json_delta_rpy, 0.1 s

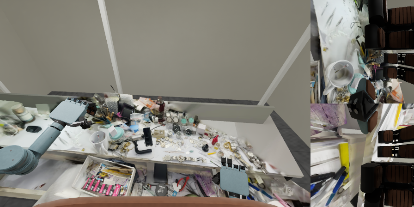R 374 -369 -9, 39 -32 -86, -66 55 -50, 19, tips -72 -79 102, -72 -106 108, -50 -117 107, -14 -81 62, 5 -92 52. L 508 330 249, 26 3 -97, 96 11 26, 36, tips -73 78 104, -75 121 111, -53 135 111, -12 83 62, 8 92 53. Base. Camera 57 0 704, 78 1 -63, 0 -100 -1

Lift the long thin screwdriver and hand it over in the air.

{"right": {"position": {"x": -0.8, "y": 1.7, "z": 0.0}, "rotation": {"roll": 0.4, "pitch": 0.0, "yaw": -0.9}}, "left": {"grip": 0.25}}
